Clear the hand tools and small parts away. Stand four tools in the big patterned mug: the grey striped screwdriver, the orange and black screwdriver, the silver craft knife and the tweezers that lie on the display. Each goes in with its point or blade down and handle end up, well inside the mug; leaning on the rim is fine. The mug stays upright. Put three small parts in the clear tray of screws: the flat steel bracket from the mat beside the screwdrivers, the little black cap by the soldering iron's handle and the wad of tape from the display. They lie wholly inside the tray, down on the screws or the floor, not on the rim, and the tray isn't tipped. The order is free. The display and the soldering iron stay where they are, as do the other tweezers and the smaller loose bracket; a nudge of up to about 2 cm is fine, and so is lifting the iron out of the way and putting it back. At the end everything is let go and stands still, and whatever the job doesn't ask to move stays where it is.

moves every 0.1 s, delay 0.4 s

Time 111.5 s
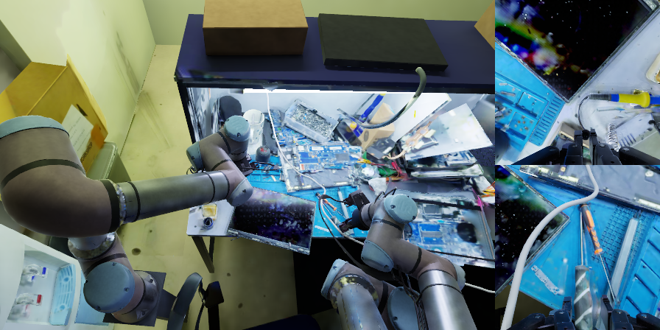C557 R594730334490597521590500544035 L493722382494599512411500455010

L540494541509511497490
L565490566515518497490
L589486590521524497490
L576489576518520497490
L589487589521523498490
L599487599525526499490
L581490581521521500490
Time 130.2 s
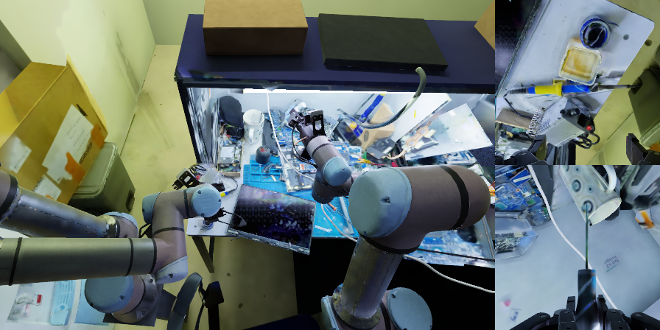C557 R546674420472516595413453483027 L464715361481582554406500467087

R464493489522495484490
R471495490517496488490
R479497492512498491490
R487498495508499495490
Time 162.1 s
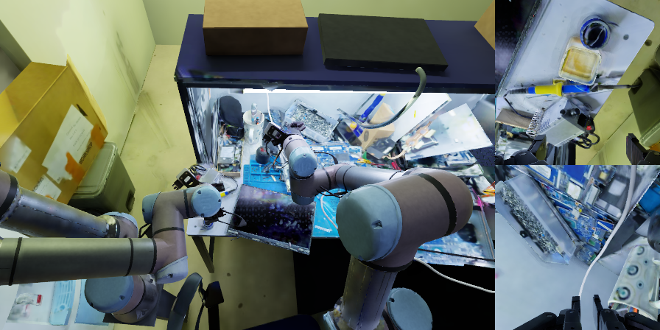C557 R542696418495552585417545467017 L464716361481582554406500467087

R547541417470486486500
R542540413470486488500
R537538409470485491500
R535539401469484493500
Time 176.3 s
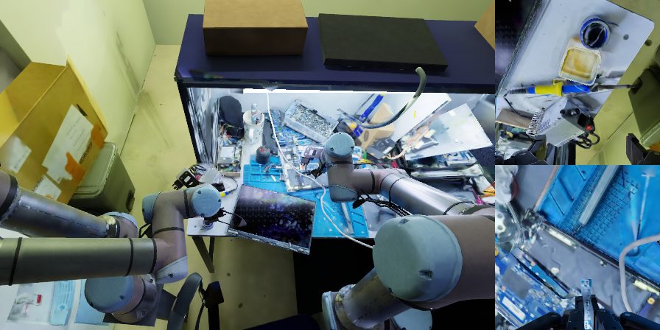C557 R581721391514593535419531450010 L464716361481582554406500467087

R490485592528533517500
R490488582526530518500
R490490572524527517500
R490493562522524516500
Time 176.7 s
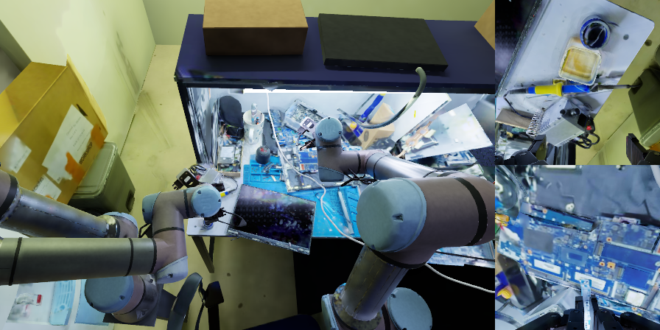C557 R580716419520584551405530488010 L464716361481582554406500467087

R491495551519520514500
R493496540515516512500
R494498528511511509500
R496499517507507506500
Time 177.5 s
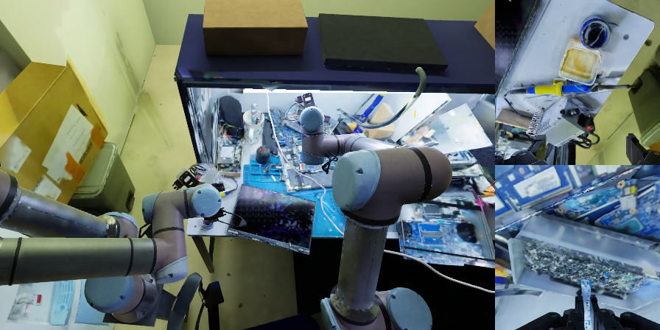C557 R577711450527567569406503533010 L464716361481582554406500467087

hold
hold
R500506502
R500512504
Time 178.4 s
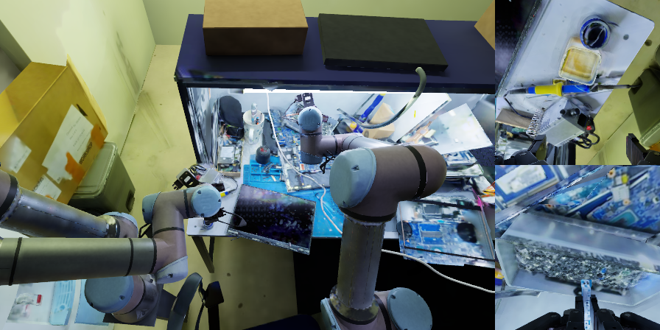C557 R577712452527566570407500536010 L464716361481582554406500467087

R502517506
R502512504500500500512
R502507503500500500512
R502504501500500500512
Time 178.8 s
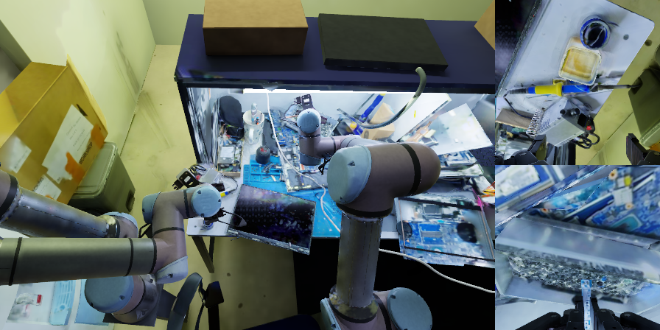C557 R577716454527566571407500536010 L464716361481582554406500467087

R501502501500500499512
hold
hold
hold
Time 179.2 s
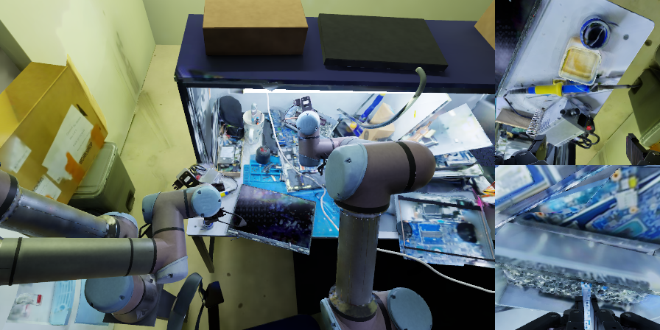C557 R577719455527566571407499536010 L464716361481582554406500467087

hold
hold
hold
hold
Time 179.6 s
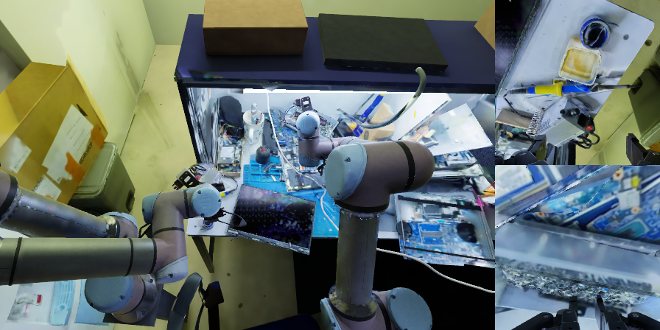C557 R577720455527566571407500536022 L464716361481582554406500467087

R495482485
R490464471
R491464471
R493471477
R496482485
R498491492
R499495496
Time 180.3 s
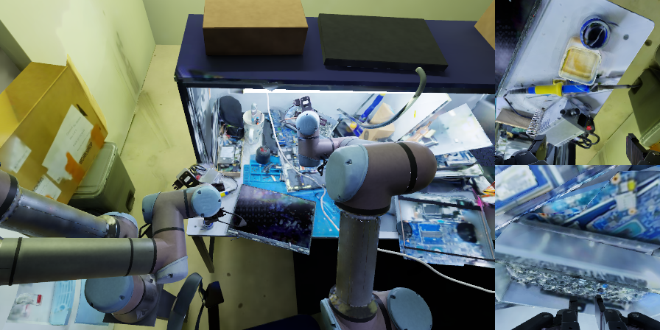C557 R576717453527565571407501536022 L464716361481582554406500467087

R500498498
hold
hold
hold
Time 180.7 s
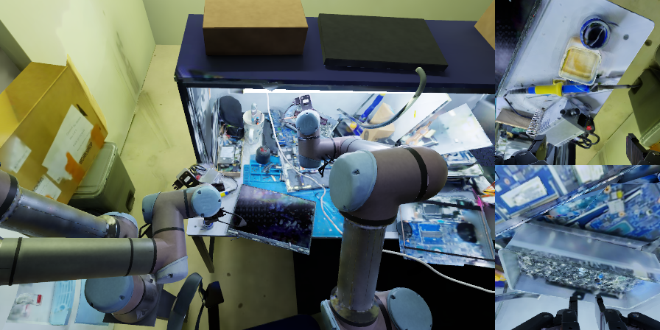C557 R575711448527565571407501536022 L464716361481582554406500467087

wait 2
R495501494498498501500
R483503476494495501500
R466506447487490502500
R447510410479485502500
R434516369471480503500
R445514386475483502500
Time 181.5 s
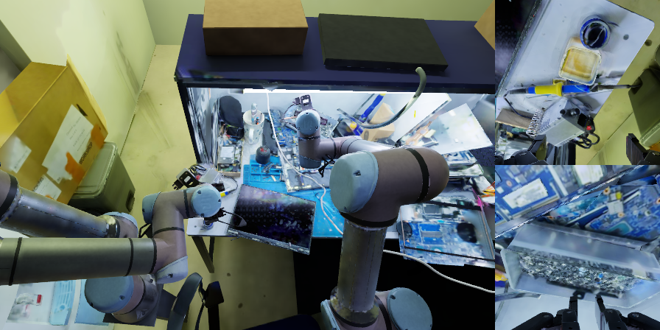C557 R574711447527566570407500536022 L464716361481582554406500467087

R444520356471481502500
R461516390478486502500
R460522357473483502500
R472517389479487501500
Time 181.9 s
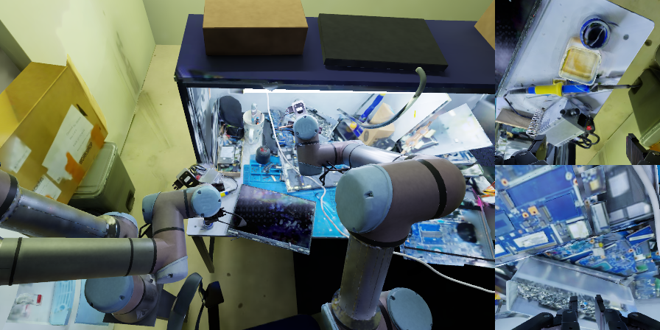C557 R565712434520574564404502527022 L464716361481582554406500467087

R472524353473484502500
R481519385480488501500
R484525353475486501500
R490519387481489501500
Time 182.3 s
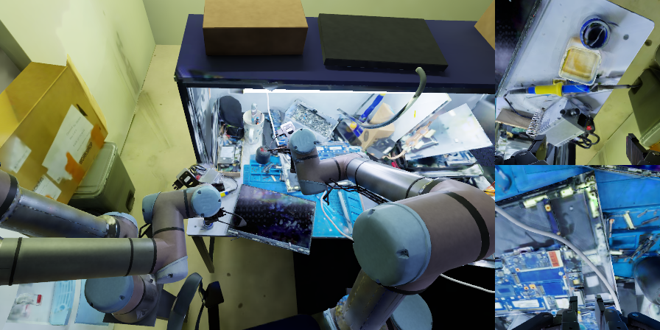C557 R551717399509588546401504511022 L464716361481582554406500467087

R494524363477488501500
R498518397482491500500
R502521382480490500500
R505521385480491500500
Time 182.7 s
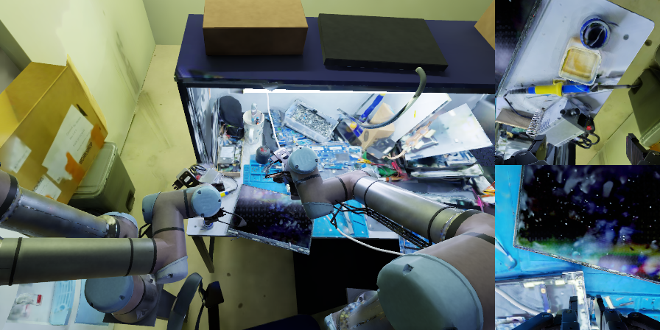C557 R545722368503596529400504499022 L464716361481582554406500467087

R506519400483492500500
R505514427487494500500
R504509455492496500500
R502505476496498500500
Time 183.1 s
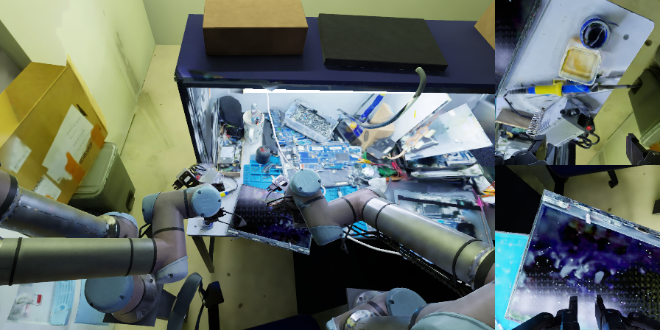C557 R543727340501599513401502490022 L464716361481582554406500467087

R501502488
R500501494
R500500497
hold
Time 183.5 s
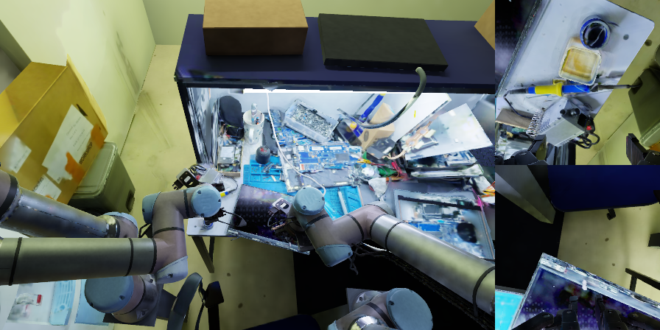C557 R544731321500600501401500485022 L464716361481582554406500467087

hold
hold
hold
hold
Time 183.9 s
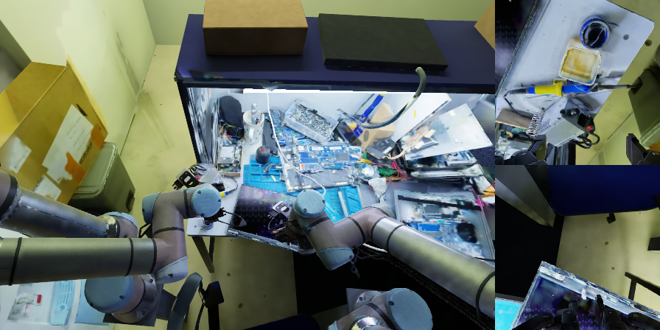C557 R544731319500600500401500484022 L464716361481582554406500467087

R500504501
R500507501
R500510501
R501512500
R501512500
R501511500
R501509500
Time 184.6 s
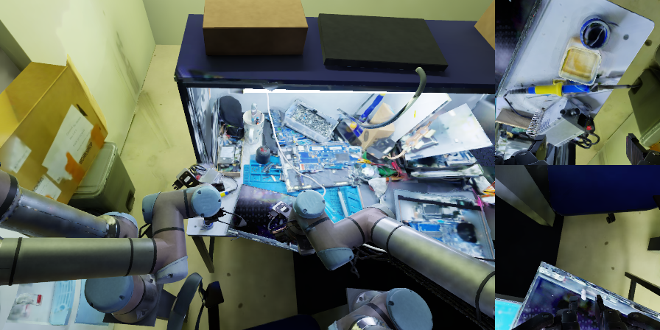C557 R544731318500600500401500484022 L464716361481582554406500467087

R501508500
R501508500
R501507500
R501507501
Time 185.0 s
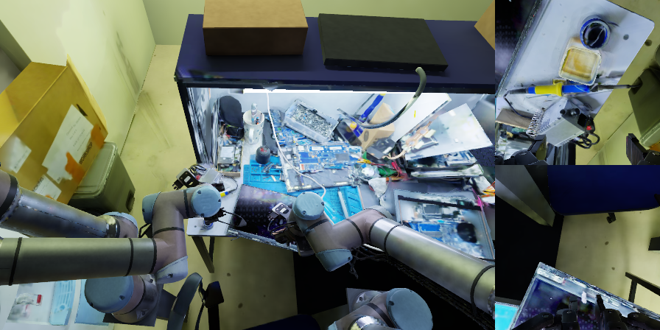C557 R544734318500600500401500484022 L464716361481582554406500467087

R501507501
R501506501
R501506500
R501505500
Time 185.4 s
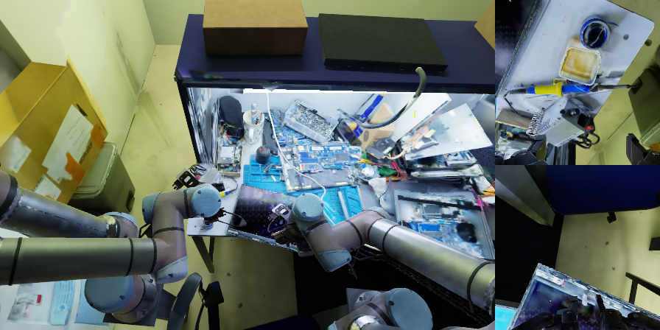C557 R544736318500600500401500484022 L464716361481582554406500467087

R501505500
R501505500
R501505500
R501505500
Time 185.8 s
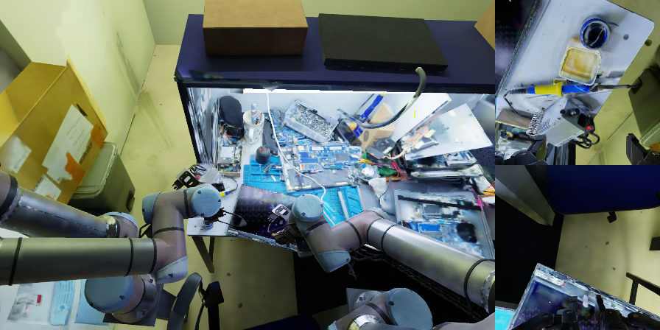C557 R544737319500600500401500484022 L464716361481582554406500467087

R501505500
R500505500
R500505500
R500504501
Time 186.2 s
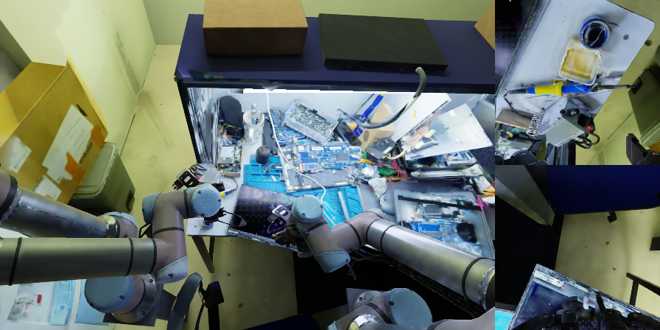C557 R544738318500600500401500484022 L464716361481582554406500467087

R500503500
R501502500
hold
hold
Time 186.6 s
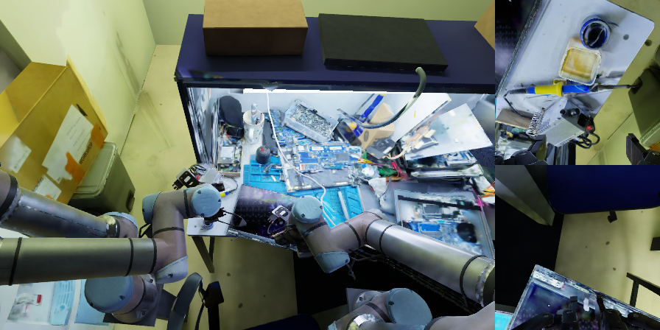C557 R544740318500600500401500484022 L464716361481582554406500467087

hold
R500500501500500500478
R500500501500500500478
R500500500500500500478
hold
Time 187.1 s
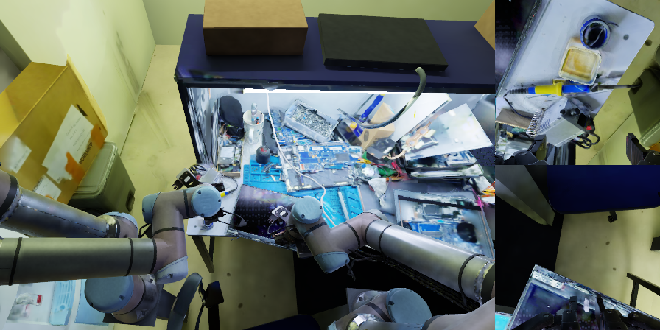C557 R544740318500600500401500484022 L464716361481582554406500467087

R500500500500500500494
R500500500500500500494
R500500500500500500494
hold
